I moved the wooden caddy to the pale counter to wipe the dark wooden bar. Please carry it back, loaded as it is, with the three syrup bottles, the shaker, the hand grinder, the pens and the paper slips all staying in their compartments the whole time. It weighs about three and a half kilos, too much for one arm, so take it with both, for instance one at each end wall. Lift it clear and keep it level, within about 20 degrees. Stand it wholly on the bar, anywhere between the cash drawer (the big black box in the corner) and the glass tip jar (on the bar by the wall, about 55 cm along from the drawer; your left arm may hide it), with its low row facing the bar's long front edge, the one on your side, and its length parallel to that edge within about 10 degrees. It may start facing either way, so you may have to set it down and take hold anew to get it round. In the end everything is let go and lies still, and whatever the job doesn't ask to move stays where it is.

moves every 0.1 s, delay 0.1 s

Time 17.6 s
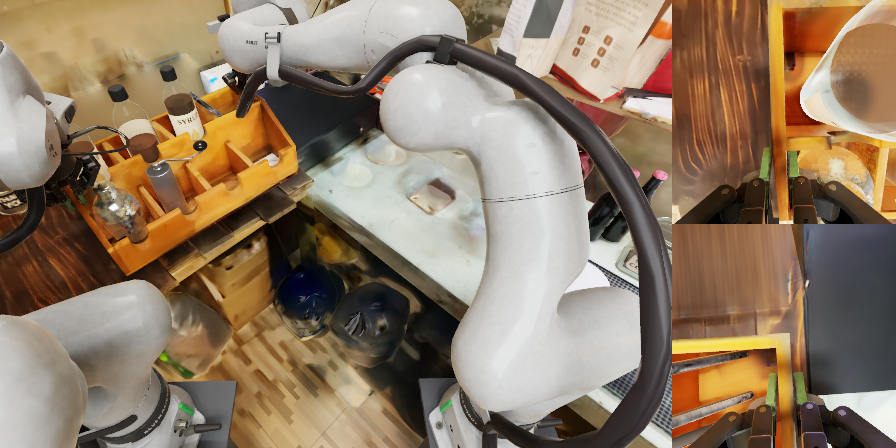C549 R439631468474592528573500569012e535571359 L372631373477594524572500569012e436550250

R496507499 L499503504
R496509498 L499504503
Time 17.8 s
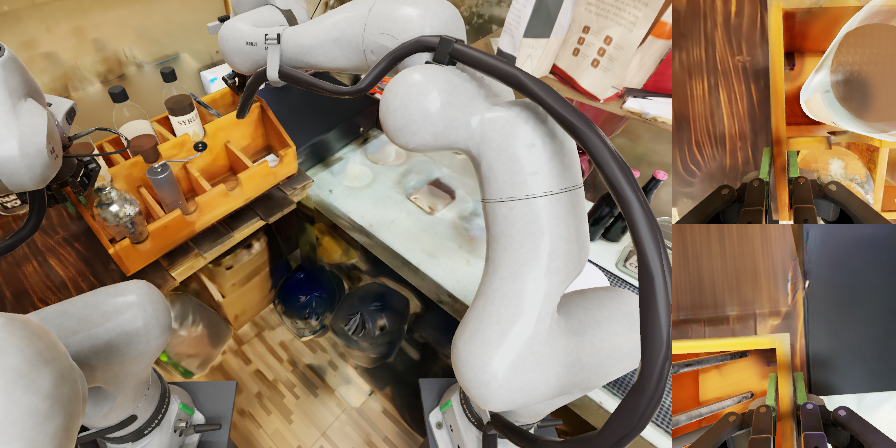C549 R439632468474592528573500568012e535571359 L372632374477594524573500569012e436550251

R496508499 L499503503
R496507499 L499502503
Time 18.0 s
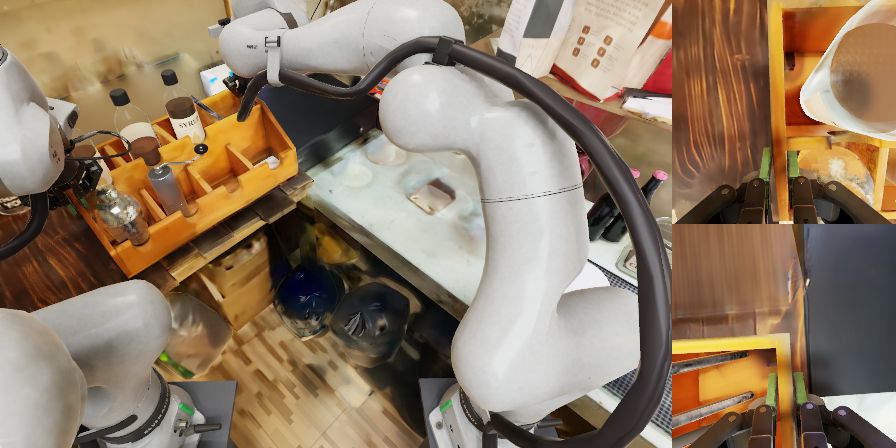C549 R439633468474592528573500568012e535571359 L372633374477594524573500569012e436550251

R497508498 L500503503
R497508498 L500505503
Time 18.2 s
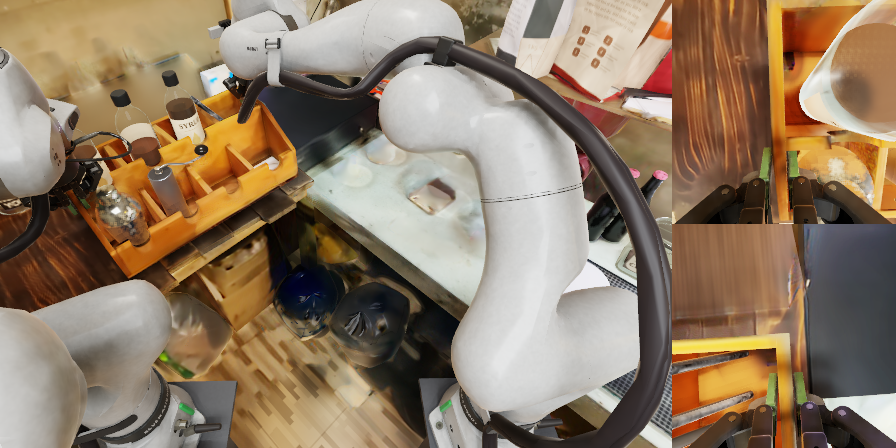C549 R439634468474592529573500568012e535571359 L372634374476594525573500569012e436550251

R497507497 L500505502
R497506497 L499504502
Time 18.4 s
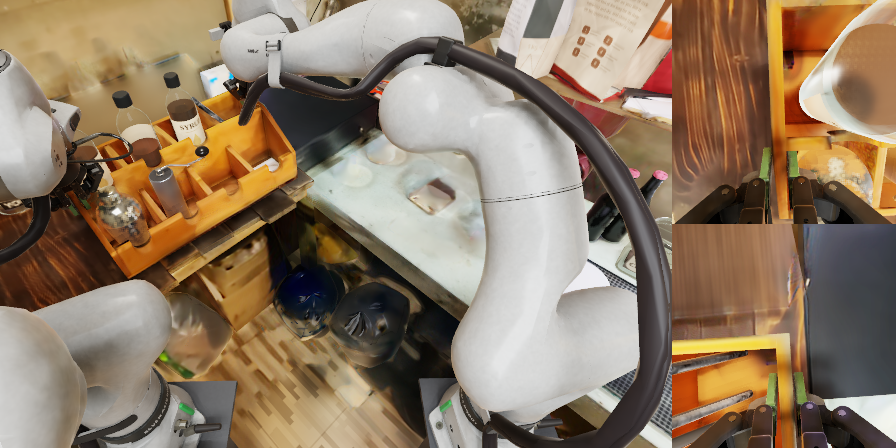C549 R439635468474592529573500568012e535571359 L372634374476594525573500569012e435550251

R497505497 L500503502
R496505497 L500503502
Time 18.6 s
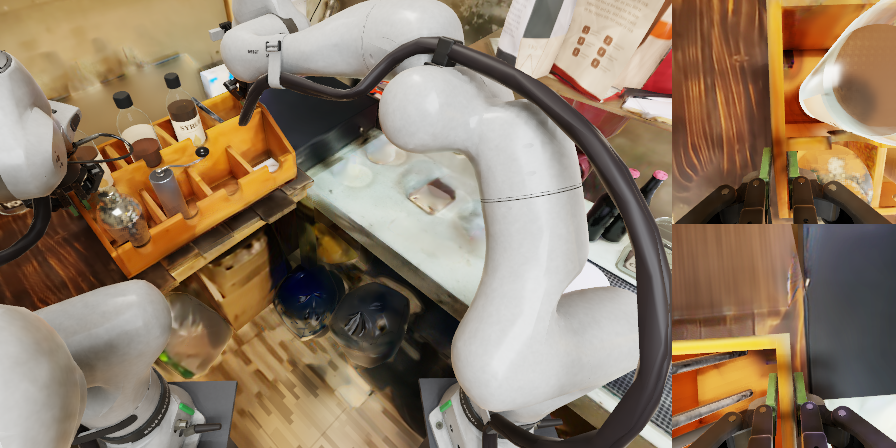C549 R439635468474592529573500568012e535572359 L371634374476594525573500568012e435550251

R496505497 L500503502
R497505497 L500503502
R496505497 L500503501
R496505497 L500503501
R497505497 L500503501
R497505497 L500503501
R497505497 L501503501
R497505496 L501503501
R497505496 L501503501
R497505496 L501503501
R497505496 L501503501
R497505496499499500522 L501503501499500500514
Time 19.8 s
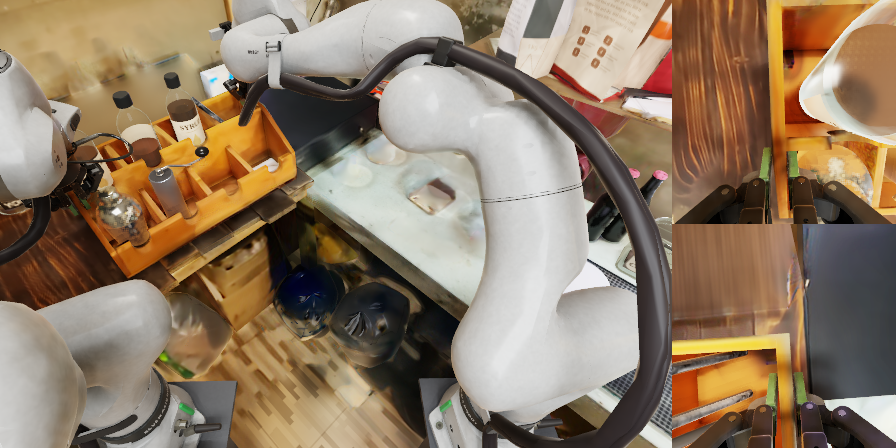C549 R439635468474592529573500568012e535572359 L371634374476594525573500568012e435549252

R497505496499499500522 L501503501499500500514
R497505496499499500521 L501503501500500500514
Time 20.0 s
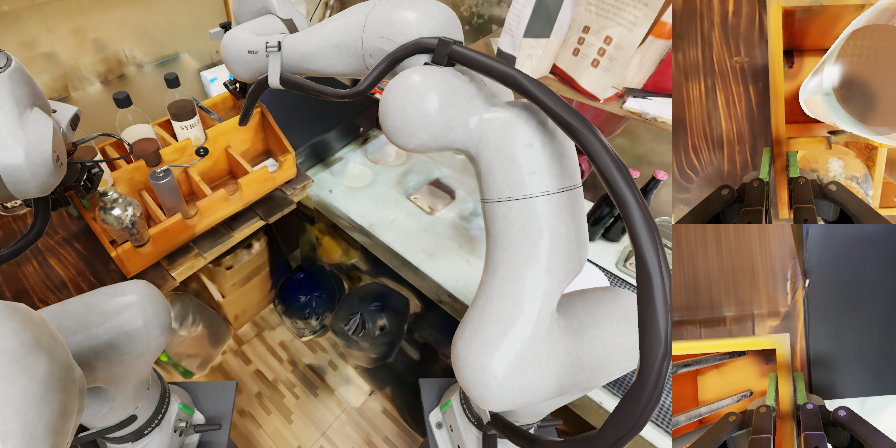C549 R438635468473592529573500569021e535572359 L371633375475593526573500568020e435549252

R500505499499500500513 L502507496498499499506
R503505502 L501505496
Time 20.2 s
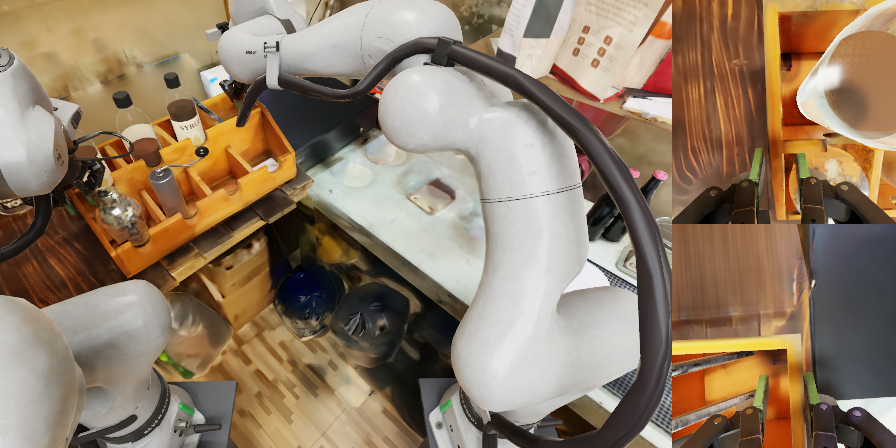C549 R437635467473592528573500569034e534572359 L371635375476594525573500569026e435549252

R503504502 L501502498
L500502498
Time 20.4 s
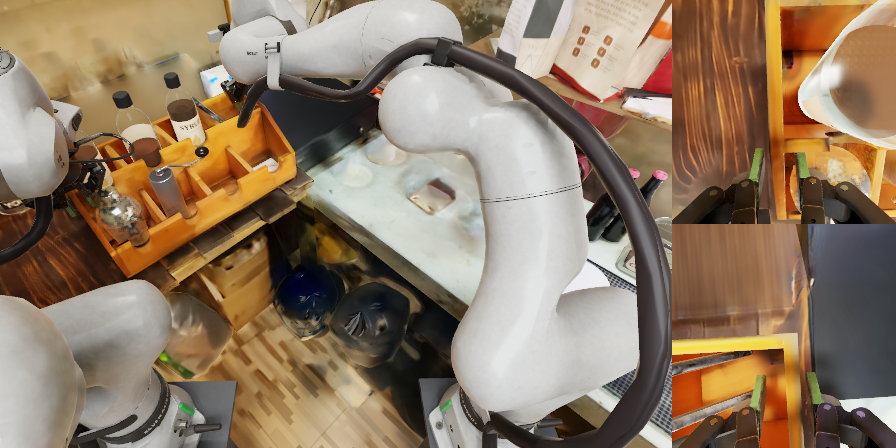C549 R438636467473592528573500568034e535572360 L372635375476594525573501569026e435549252

L500501499
L500501499
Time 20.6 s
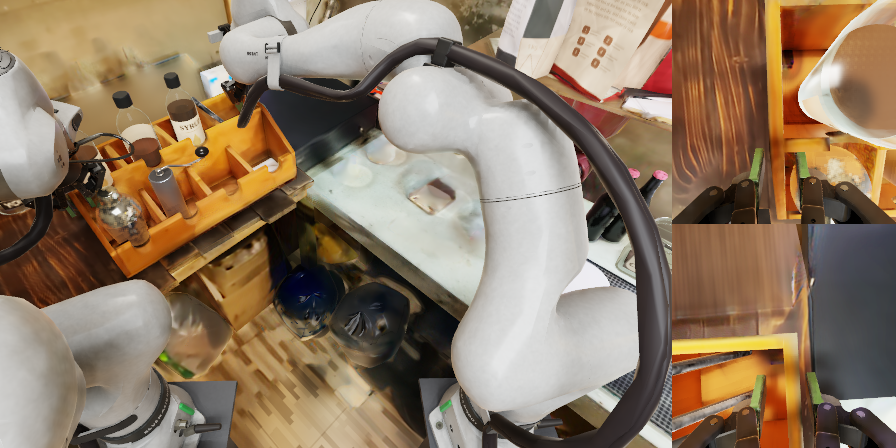C549 R438636467473592528573500569034e535572360 L372635375476594525573501569026e435549252

hold
hold
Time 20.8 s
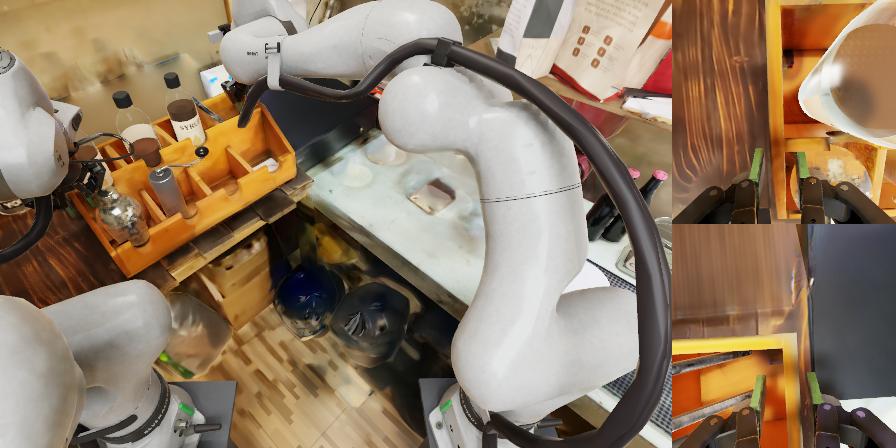C549 R438636467473592528573500569034e535572360 L372635375476594524573501569026e435549252

hold
R503493498 L502494497
R505485495 L504486495
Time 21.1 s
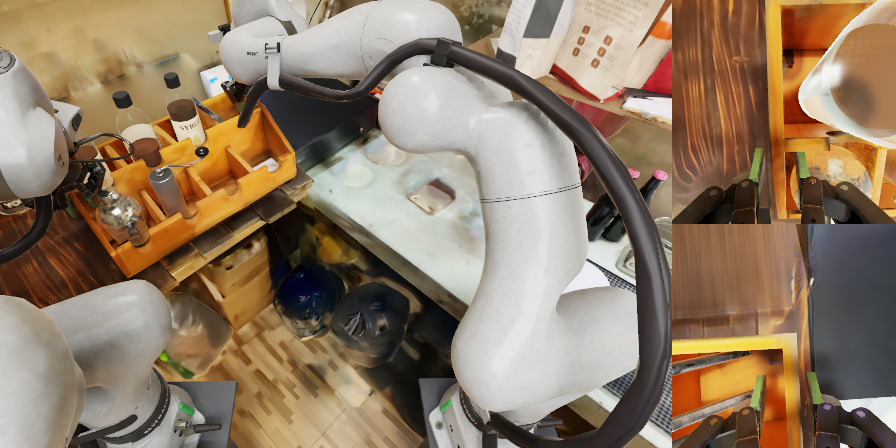C549 R438636467473592528573500569034e535571359 L372634374476594524572501569026e435549252

R509475491 L507474493
R510471489 L509466494
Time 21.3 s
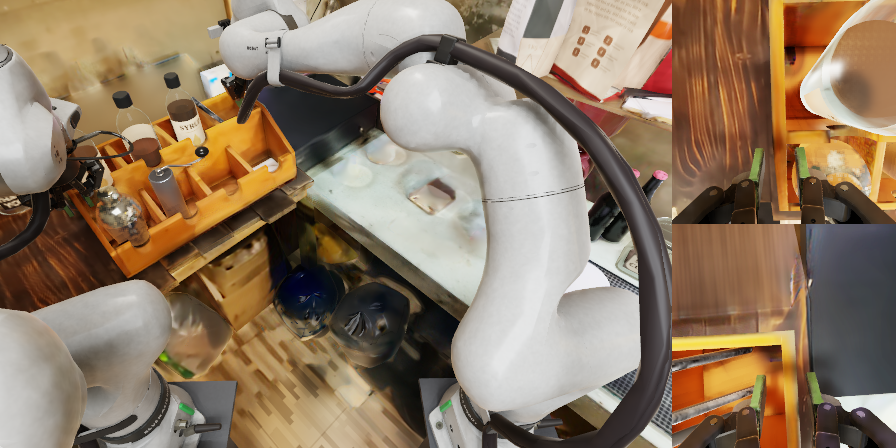C549 R439630466473592528573500568034e536569358 L373630373476594524572502569026e436552249

R512467488 L511463492
R512465487 L511461491
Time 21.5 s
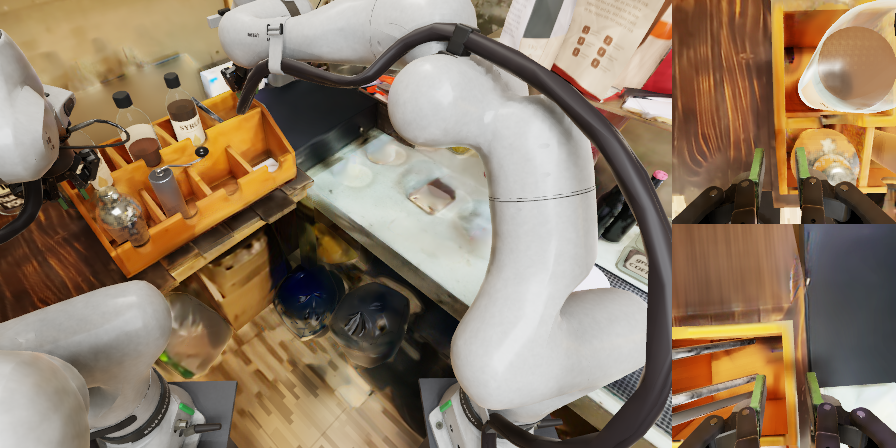C549 R441623464473592528573500568034e538564355 L375623371476594524572501569026e437555245

R513464486500500500540 L511460490501501499540
R513464487500500500540 L511459491501501499540
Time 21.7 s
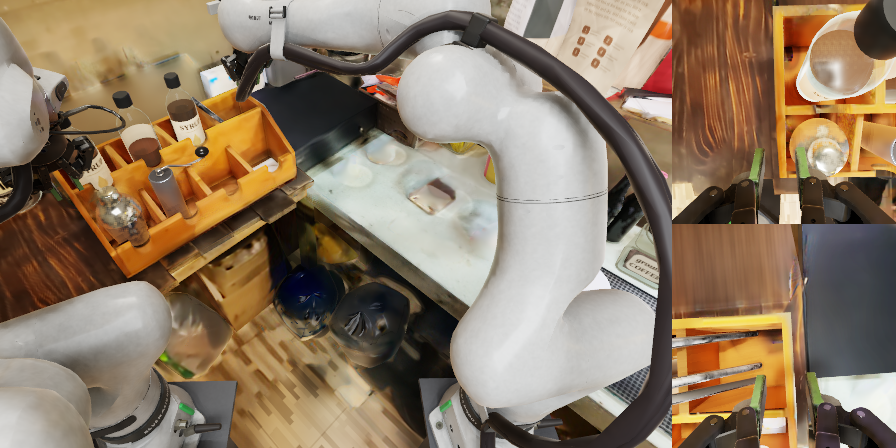C549 R444615461473592528573500568036e540560352 L377615369476594524572501569029e438558242

R511470489500500500540 L510465493501501500540
R509475490499500499540 L508470494501500500540
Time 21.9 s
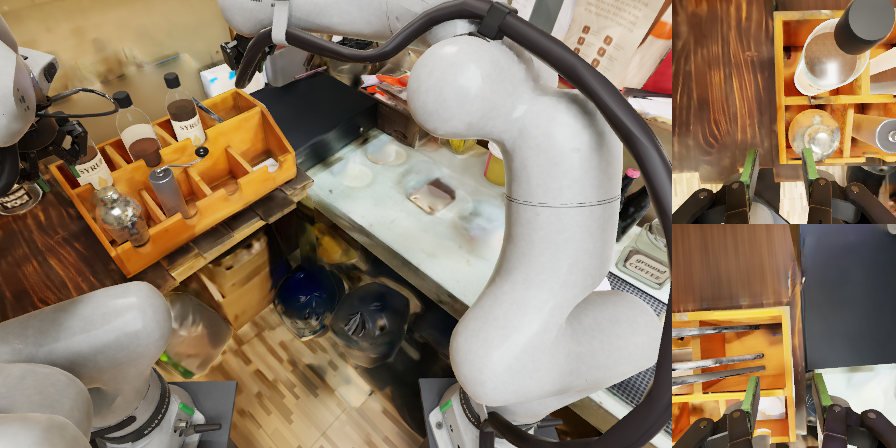C549 R446608459473592529573500568054e541557350 L378607367476594524573501569047e439560240

R505489494499500499532 L505485496501500500538
R502498498500499500523 L502494499500500500529
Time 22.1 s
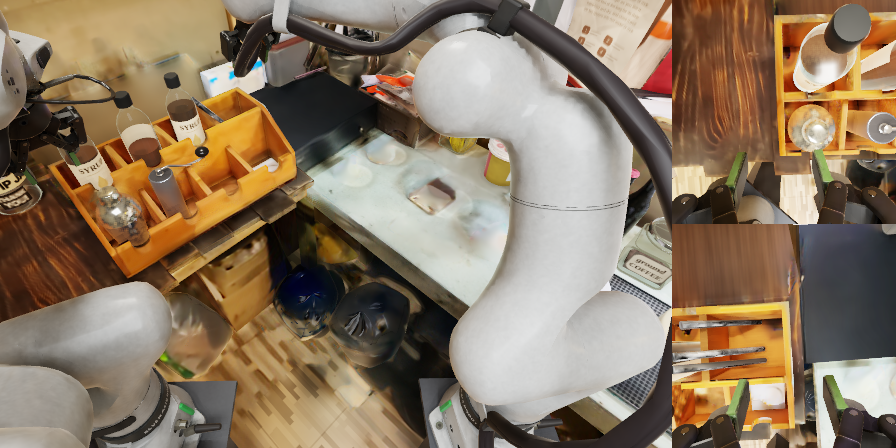C549 R447604458474592528573500568071e542556348 L379603366476594524572501569065e439561239

R500503501500499500514 L501500501500501500520
R500501500500500500505 L500498502501501500511
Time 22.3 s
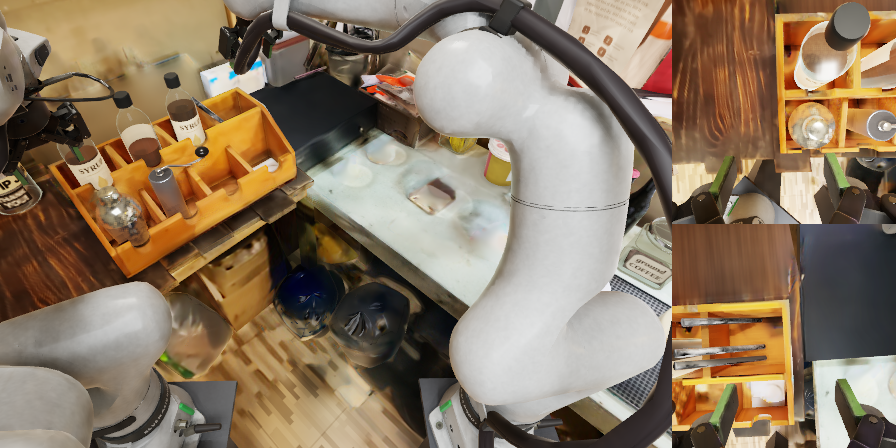C549 R447605458473592528572500569086e542556348 L380604366476594523572502569083e439561239

L500497501
L500497501
